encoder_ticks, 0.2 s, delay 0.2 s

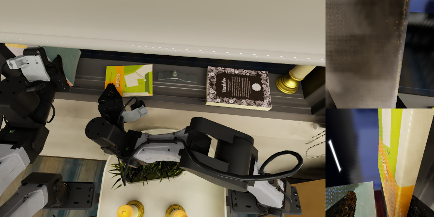R joints 74 131 79 38 62 104, 298 162 130, 98 17 -11, -11 0 -99, 49. L joints -3 51 22 23 -6 -2, 339 307 233, 99 4 -12, 4 -100 2, 27. Camera -22 -2 708, 42 1 -91, 2 -100 0
2884,3541,2946,2477,2758,3234,49,2016,2632,2296,2310,1984,2028,27

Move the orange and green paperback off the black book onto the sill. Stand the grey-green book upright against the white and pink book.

2933,3484,2846,2458,2797,3231,51,2030,2676,2251,2389,2006,2048,14
